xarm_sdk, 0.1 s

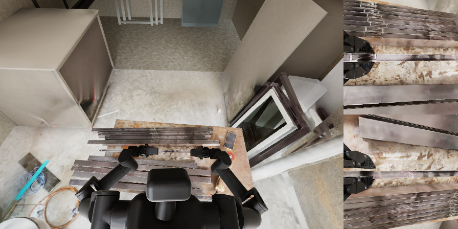R 483 -192 55, 39 35 -85, 91 2 42, 17. L 475 133 55, 41 -34 -85, -90 -2 -43, 17. Camera -85 -14 1231, 62 1 -79, 3 -100 2
right.set_servo_cartesian([483.4, -192.0, 54.9, 153.5, -17.9, 100.1])
right.set_gripper_position(136)
left.set_servo_cartesian([474.8, 132.6, 55.4, -153.3, -18.1, -97.6])
left.set_gripper_position(136)

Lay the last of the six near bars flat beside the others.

right.set_servo_cartesian([462.2, -159.7, 50.7, 149.9, -17.5, 99.7])
right.set_gripper_position(27)
left.set_servo_cartesian([461.9, 164.3, 52.1, -150.2, -17.6, -100.1])
left.set_gripper_position(28)
